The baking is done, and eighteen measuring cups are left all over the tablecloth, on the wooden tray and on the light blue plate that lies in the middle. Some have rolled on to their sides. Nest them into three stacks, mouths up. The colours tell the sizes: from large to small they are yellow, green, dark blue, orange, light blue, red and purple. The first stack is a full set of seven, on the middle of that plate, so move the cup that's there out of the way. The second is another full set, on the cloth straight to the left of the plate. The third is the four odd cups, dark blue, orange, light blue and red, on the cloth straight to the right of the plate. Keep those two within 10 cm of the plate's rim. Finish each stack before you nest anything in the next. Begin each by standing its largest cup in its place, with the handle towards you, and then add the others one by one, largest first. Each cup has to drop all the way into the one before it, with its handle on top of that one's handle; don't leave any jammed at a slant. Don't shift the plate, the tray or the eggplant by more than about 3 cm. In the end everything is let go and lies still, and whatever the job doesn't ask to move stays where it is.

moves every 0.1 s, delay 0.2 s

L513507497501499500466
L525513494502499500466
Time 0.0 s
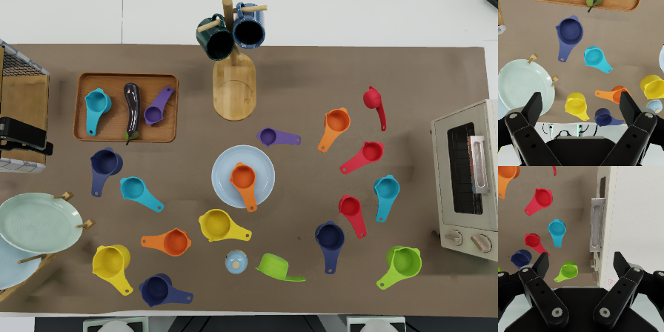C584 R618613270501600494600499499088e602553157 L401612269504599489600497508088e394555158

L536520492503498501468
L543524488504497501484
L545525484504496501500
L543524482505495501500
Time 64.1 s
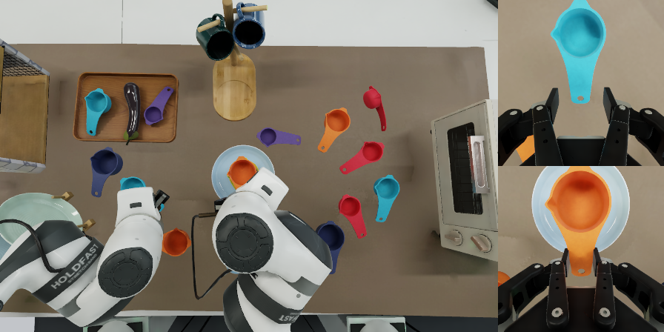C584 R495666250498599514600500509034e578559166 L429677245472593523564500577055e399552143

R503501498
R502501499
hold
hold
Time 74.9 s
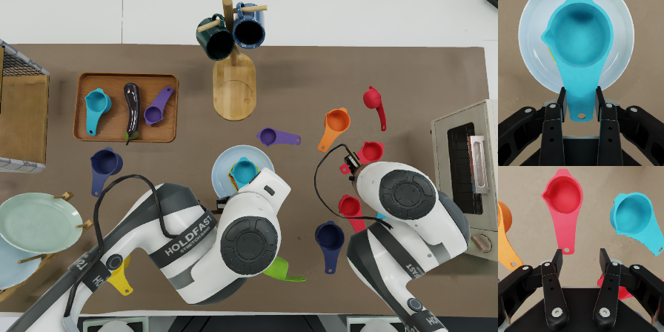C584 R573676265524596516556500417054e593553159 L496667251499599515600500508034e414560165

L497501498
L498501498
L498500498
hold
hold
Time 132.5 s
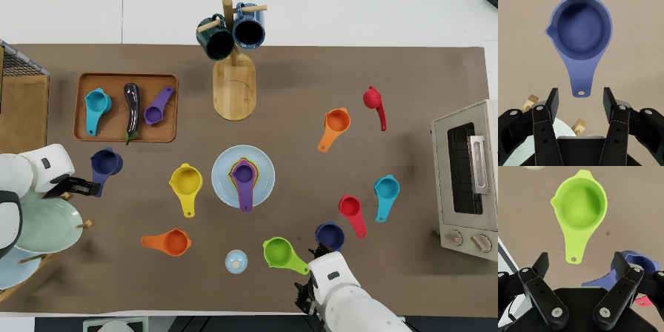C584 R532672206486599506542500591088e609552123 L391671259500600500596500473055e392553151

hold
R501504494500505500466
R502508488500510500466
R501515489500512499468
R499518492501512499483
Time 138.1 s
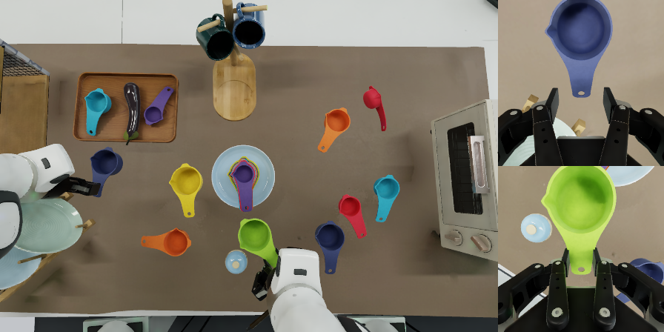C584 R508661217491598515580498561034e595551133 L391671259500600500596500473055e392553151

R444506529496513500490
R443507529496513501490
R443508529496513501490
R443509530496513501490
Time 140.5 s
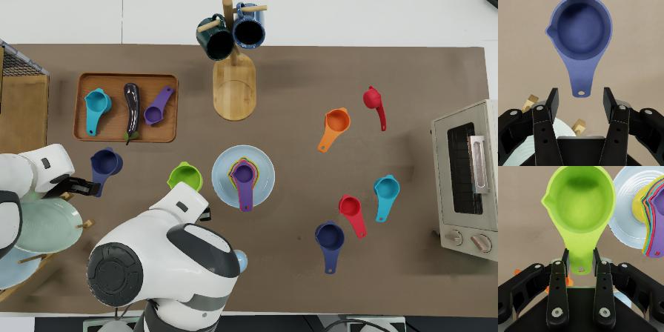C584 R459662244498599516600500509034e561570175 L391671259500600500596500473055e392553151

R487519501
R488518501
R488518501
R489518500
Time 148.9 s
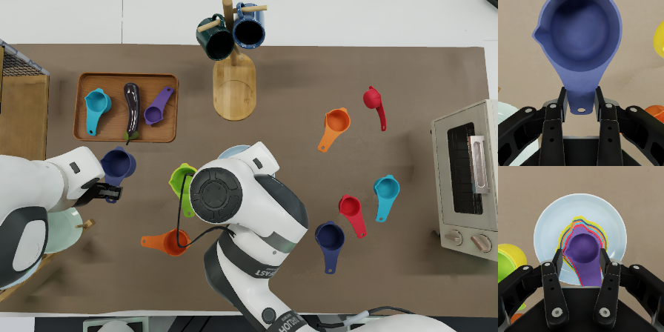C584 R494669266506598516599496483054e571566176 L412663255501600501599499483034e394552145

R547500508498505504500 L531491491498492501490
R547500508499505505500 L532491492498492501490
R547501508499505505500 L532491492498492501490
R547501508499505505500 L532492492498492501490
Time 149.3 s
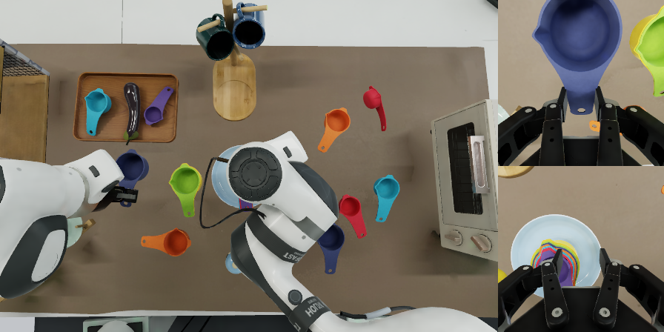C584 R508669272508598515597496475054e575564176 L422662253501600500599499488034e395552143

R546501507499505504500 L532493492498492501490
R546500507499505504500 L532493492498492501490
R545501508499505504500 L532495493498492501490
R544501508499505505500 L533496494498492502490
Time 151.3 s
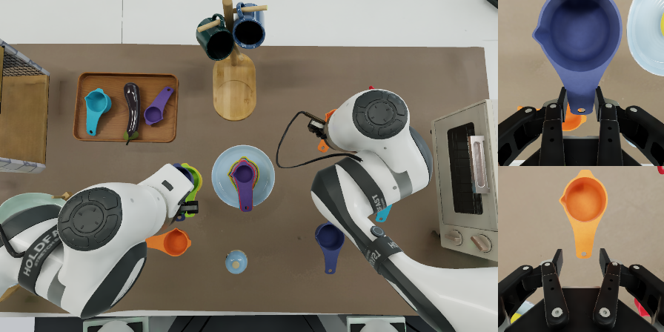C584 R552672290512598514587496452054e585563179 L453663244501600499600499505034e400553146

R503506497500499505500 L504506505500496501490
R501505497500499505500 L503505505500497501490
R501505496500499505500 L502504505500497501490
R501505496500499505500 L502504505500497501490
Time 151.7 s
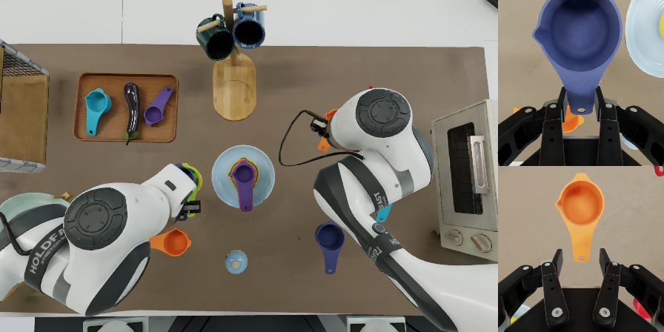C584 R553673291512598513587496451054e585563179 L454664244501600499600499506034e401553147

R501505496499499504500 L502504505500497501490
R501504495499498503500 L502503505
R501501496 L502502505
R499499497 L501501504
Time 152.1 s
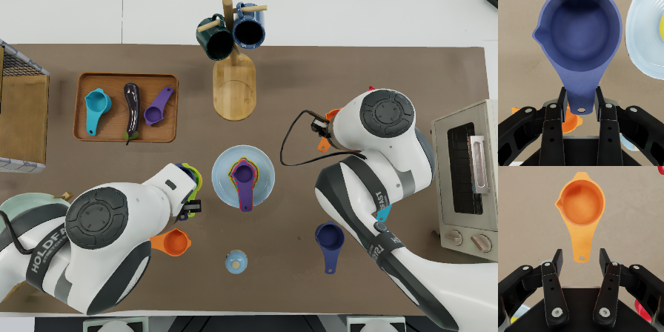C584 R553674291510599513587498451054e585563179 L455665245501600499600499508034e401553148

R498498497 L499500503
R498497497 L498499502
R499497497 L497499501
R500497498 L497498500
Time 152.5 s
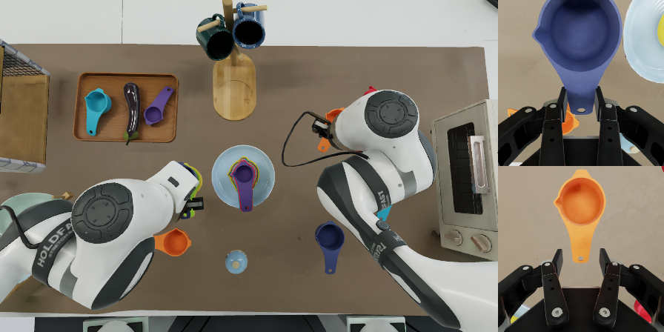C584 R553675290508599513588499452054e586563179 L456665246501600498600499509034e401553149

R501498498 L497499499
R502499499 L498499499
L498499499
L498499498
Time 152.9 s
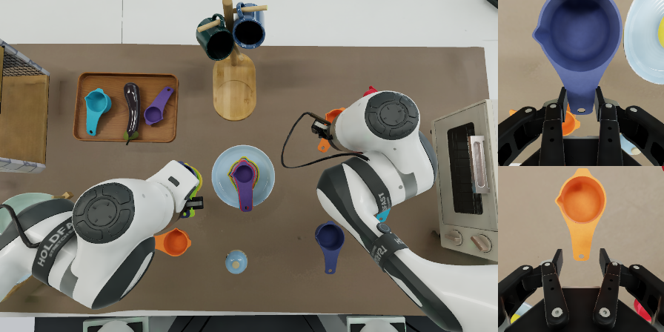C584 R553674290508599513588499452054e586563179 L455665246500600499600500508034e401553150

L498499498
L498499498
L498499498
L498499498
L499499498
L499499499
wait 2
R500503501 L499500499
R500506501 L499502499
R500509502 L499504499
R500512502 L499505498
R500513504 L499507498500499500490
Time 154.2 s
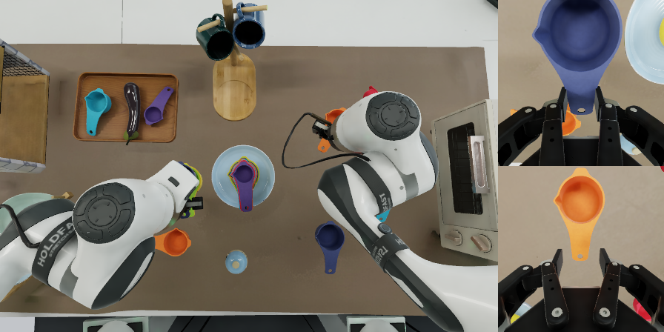C584 R554674289508599513588499452054e586563178 L455665246500600499600500508034e401553149

R500515505 L499509498
R500515507 L499510498
R500513508 L499510498
R500513508 L499511499
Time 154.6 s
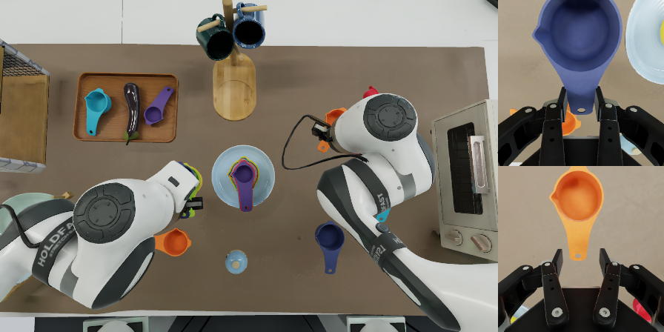C584 R554677289508599512588498452054e586563179 L455666245500600498600500509034e401553149

R500513508 L500512500
R500514508 L500513501
R500513508 L501513502
R501513508 L501514502
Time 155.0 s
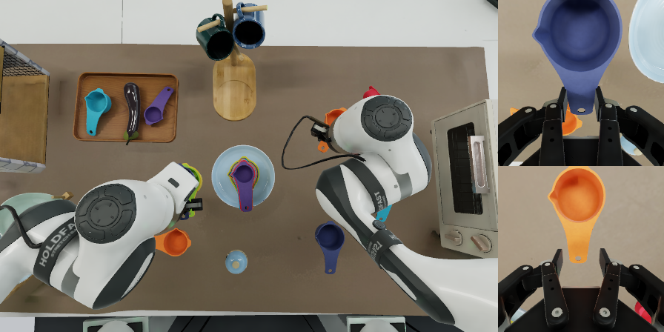C584 R554679289508599512588498452054e585564180 L454667245500600498600501509034e401553149

R501513509 L502516503
R501512508 L502516503
R501511508 L502518504
R501511508 L503519504
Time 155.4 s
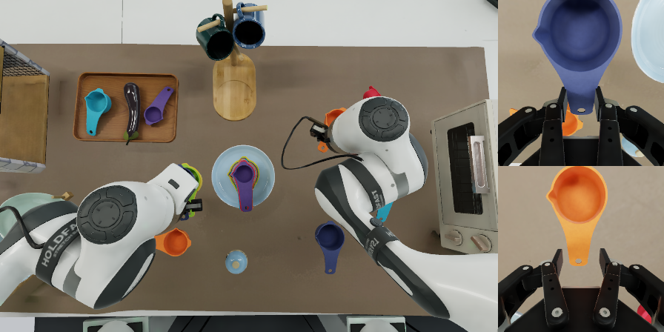C584 R554681289508599511588498452054e585565181 L454668244499600498600501509034e402553150

R501509508 L503517504
R501508508 L503518503
R501508508 L503518503
R501507508 L502517503
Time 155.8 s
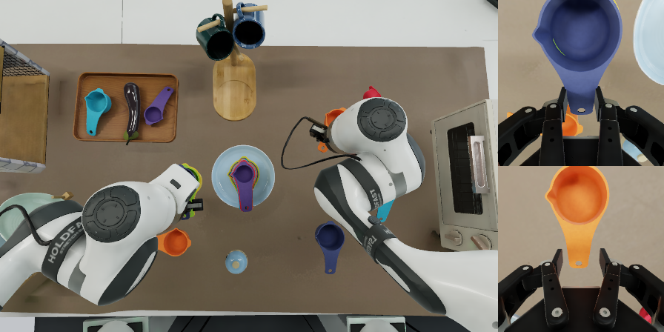C584 R554683289508599511588498452054e585565182 L454670244500600498600501509034e402553151

R501506507 L502518502
R501504506 L502520502
R501503505 L502521502
R501502505 L502521501
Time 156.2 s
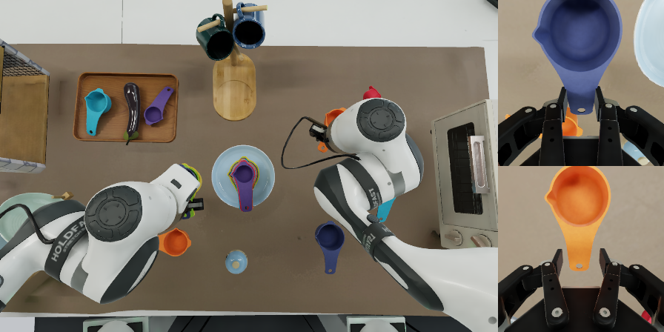C584 R554684290508599512588499452054e585566183 L454671245500600498600501509034e402554151

R500502504 L502521501
R500501503 L502520501
R500500502 L503516502
R500499502 L503512503
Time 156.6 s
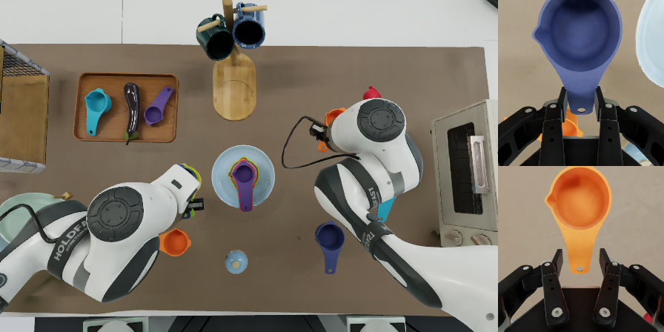C584 R554685291507599513588499452054e585566183 L454673245500600498600501509034e402554152

R499499502 L503509503
R499499502 L502508502
L502506501
L501503500
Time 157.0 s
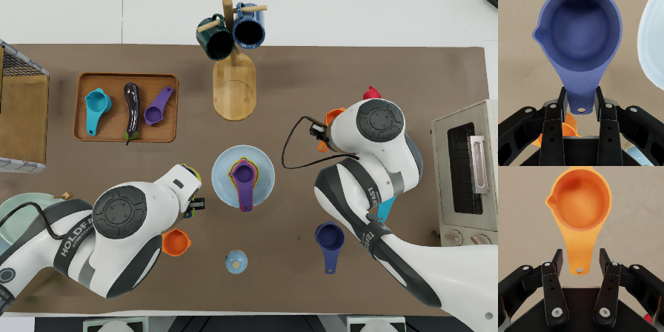C584 R554685291508599513588499453054e585566183 L454676245500600498600500509034e403554154

hold
hold
hold
hold
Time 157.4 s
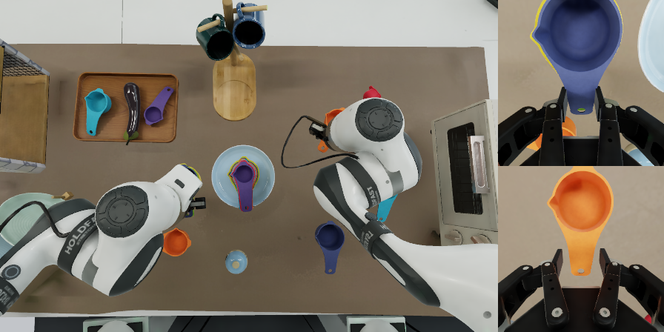C584 R554685292508599513588499453054e585566183 L455677245500600498600500509034e403554155

hold
hold
hold
hold
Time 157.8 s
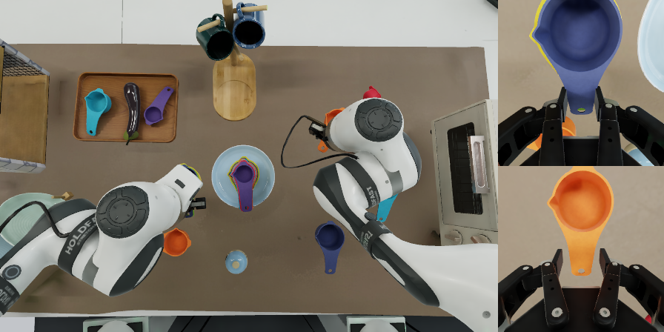C584 R554685292508599513588499452054e584566184 L455677245500600498600500509034e403554154

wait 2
R500499499500501500460 L500498500500500500521
R500499499500500500460 L500498500500500500521
R500498499500500500460 L500488500500500500521
R500498499500500500464 L500478500500500500513
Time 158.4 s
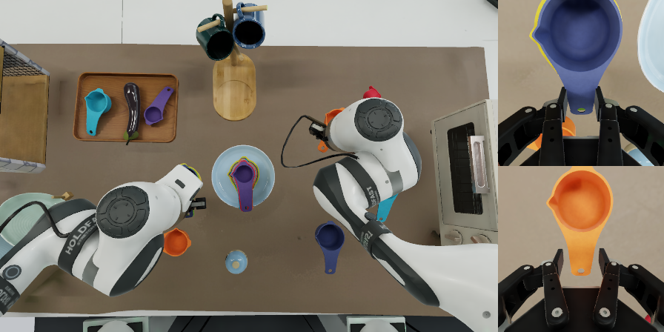C584 R554685292508599513588499452036e584566184 L455677245500600498600500509042e403554154

R500485499500500500466 L494472504
R500472499500500501466 L489468507498502500500
R498460498500500501466 L481474513497503500500
R496451495 L474481519496505500500
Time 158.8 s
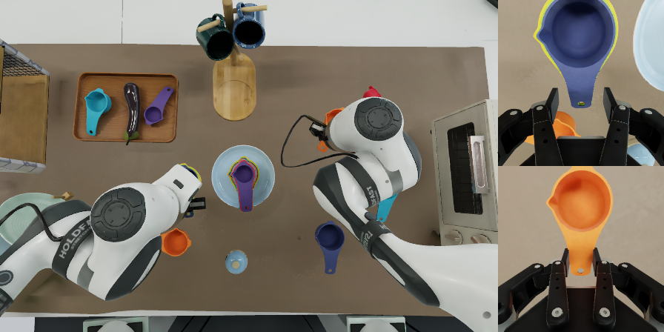C584 R554683292509599513588499452034e585566183 L454672246500600500600500509055e402554152

R485452488500497501490 L470489523495506500500
R475457483500495502490 L469494525495507499500
R465466478499493502490 L470497526495507499500
R461474476499492502490 L472500527494507499500
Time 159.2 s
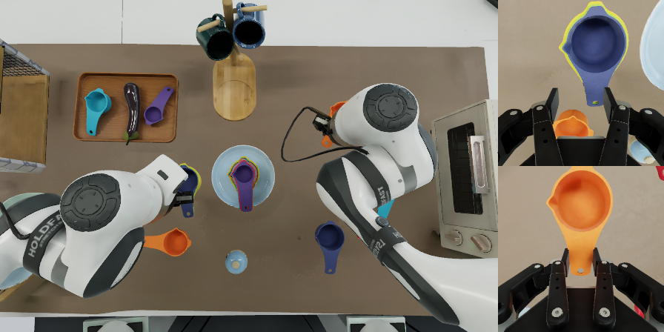C584 R553672292510599514588498452034e585564180 L448667250499600499600501507055e401553151

R459480475499492502490 L474502527494507499500
R458483476499491502490 L474503528494507499500
R458485475499492502490 L474504529494507499500
R459485476499492502490 L473504529494507499500
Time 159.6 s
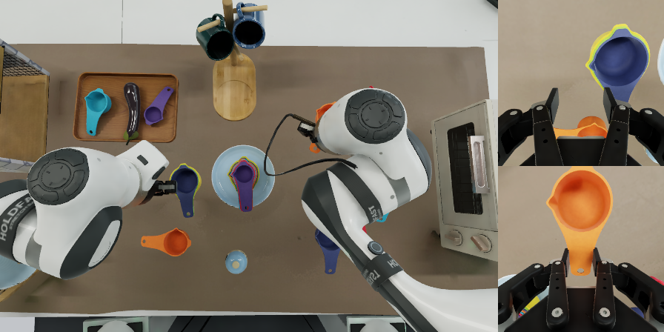C584 R541664287508599514591498458034e584561175 L439666256499600497600501503055e400554154

R459486476499492502490 L473504529494507499500
R459487475499492501490 L472504529494508499500
R458488475499492501490 L472504529494508500500
R458489475499492501490 L471504529495508500500
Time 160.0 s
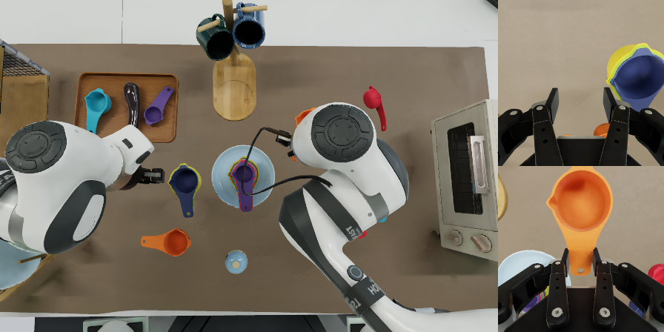C584 R527661280507599514594498467034e581561173 L429666263499600493600501498055e399555160

R458490476500492501490 L471504530495507500500
R458491477500493501490 L471505529495507499500
R459492478500493501490 L470505529494508499500
R459494479500492500490 L470505529494508499500
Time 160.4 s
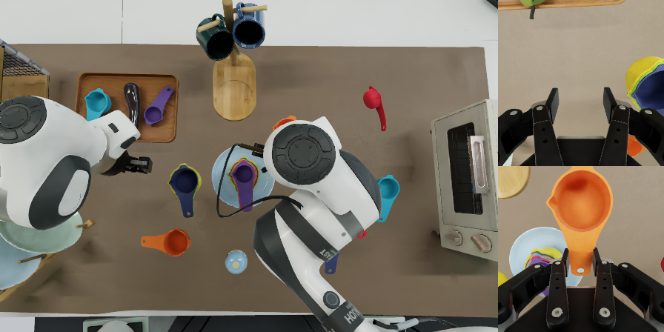C584 R515659274505599514596499474034e579561171 L422667269498600492600501493055e399557165

R458495480500492500490 L470505530494508500500
R456497481499492500490 L470505530495508500500
R455499482499492500490 L470505530495508500500
R455500483499492500490 L470505530495507499500
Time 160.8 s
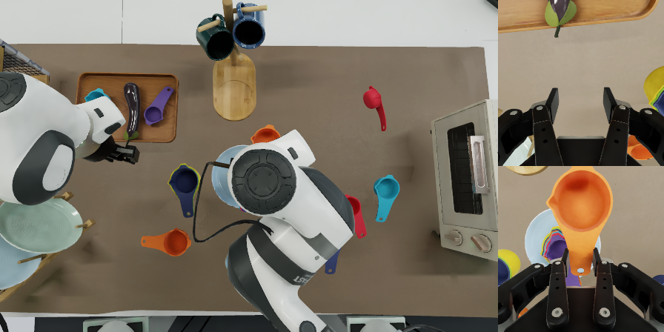C584 R503656267504599515598499481034e576561170 L414667276497599489599501488055e398560171

R454501483499492500490 L469505529495507499500
R454502483499492501490 L469505529495508499500
R454502483500492501490 L469506529495508500500
R454503483500492501490 L469506529495508500500
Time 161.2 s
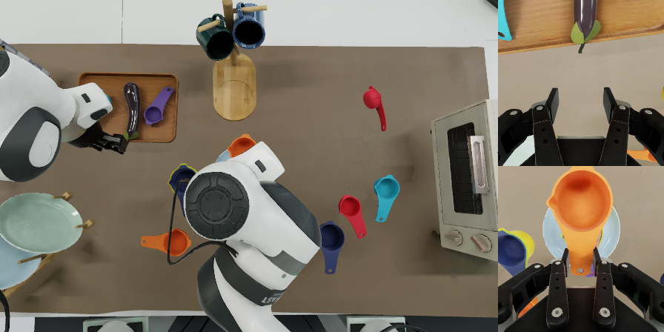C584 R489656260503599515599499490034e572563171 L404668283496599486599501483055e397564179

R454504482499492500490 L469507530494508500500
R453505482499492500490 L469507530494508499500
R453507483499492500490 L468508530495508499500
R453509484499492501490 L468509530495507499500
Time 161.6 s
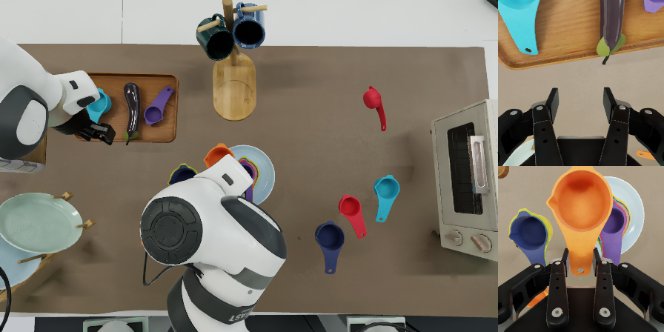C584 R476657254502599515600498498034e567566172 L396669290494599484598502478055e395568185

R466507489499495501490 L477508522496506499500
R469509491499495501490 L479507521496506499500
R473509492499495501490 L481507519496506499500
R474510491499495501490 L481506518496506499500
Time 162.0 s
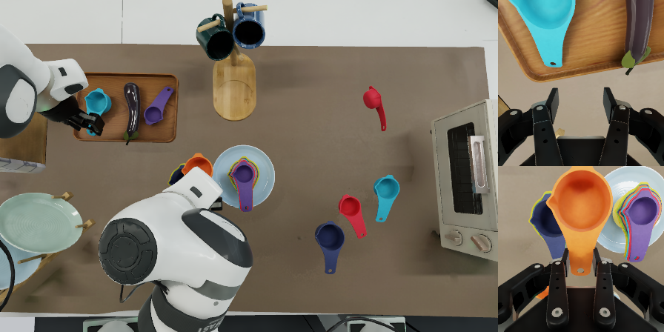C584 R465659250501599515600498504034e561570174 L389670296493598482597502475055e393573192

R479508493499496500490 L484506514496505499500
R483509494499497500490 L485508513496505499500
R486510496 L487508511497505499500
R488510497 L487509510497505499500
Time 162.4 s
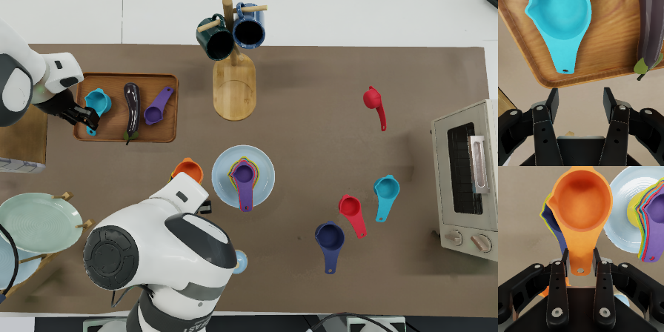C584 R459662248501599515600498507034e558572175 L385671300492598481596502473055e392577195

R489510497 L488508509497505498500
R490509497500498502490 L488508508497505498500
R489508497 L489507507497505498500
R489508497 L489507507497504499500
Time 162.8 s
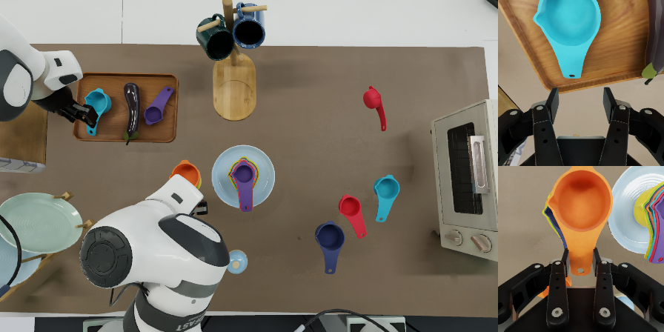C584 R458665247502599514600497508034e556574176 L383672302492598480596502471055e392579197

R489508498 L490507507497504499500
R490506498 L491506506497504499500
R491504499 L493505504497504498500
R492501500 L493505503497504498500
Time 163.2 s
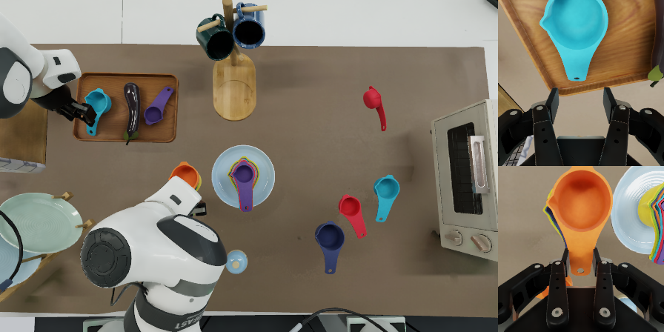C584 R457667246502599515600497508034e556575176 L382673303491598480596502471055e392580199

R492500500 L494504503497504498500
R492500500 L494504502497503498500
R492500500 L495504503498502498500
R494501499 L497504503
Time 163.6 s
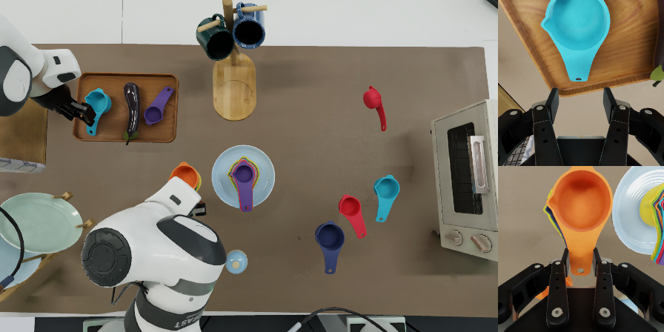C584 R457668246502599515600497508034e555575176 L381673303491597479595502469055e391582199

R496501499 L500502502
L503500501
L504498500
L504498499
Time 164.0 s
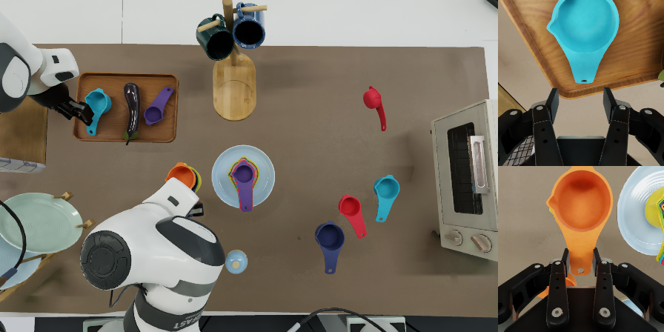C584 R455668246500599515600499509034e555575176 L379675304492597478595501467055e391584201

L504499498
L504500498
L503500498
L502500498
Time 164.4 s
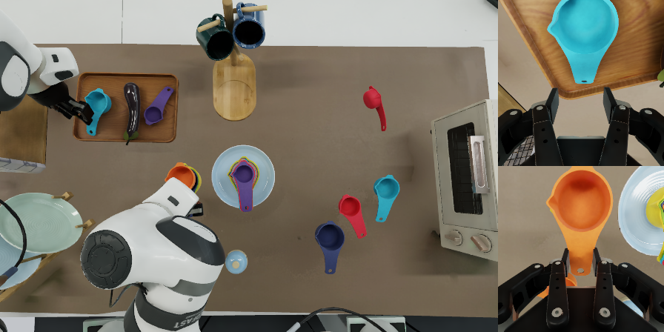C584 R455668246499599515600499509034e555575177 L380674304492597478595500468055e391584201

L501499498
L501499498
L501499498
L500499498
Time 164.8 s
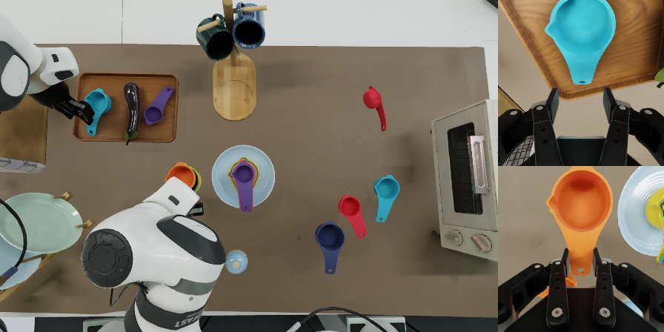C584 R455668246499599515600499509034e556575177 L380674304493597478595500468055e391584201

L500499498
L500499498
L500499498
L500500498
L500500498
L500500498
L500500498
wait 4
